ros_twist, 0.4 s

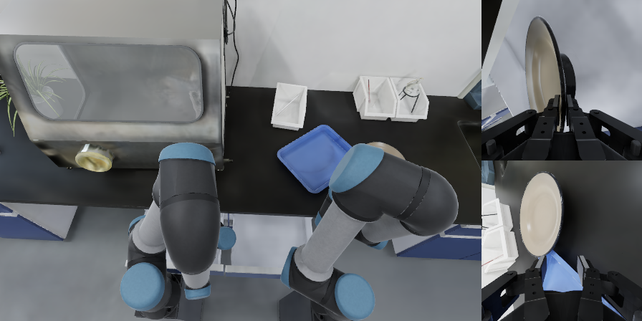R 448 -433 119, 56 -53 -64, -58 30 -76, 40. L 242 237 -73, 26 56 -78, -52 -60 -61, 7. Camera -98 38 1069, 53 0 -85, 4 -100 2

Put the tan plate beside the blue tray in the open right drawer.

right_twist: {linear: {x: 0.025, y: -0.075, z: -0.006}, angular: {x: 0.18, y: -0.17, z: -0.34}}
right_gripper: {position: 0.040}
left_twist: {linear: {x: 0.032, y: 0.002, z: -0.074}, angular: {x: 0.17, y: -0.40, z: -0.06}}
left_gripper: {position: 0.000}
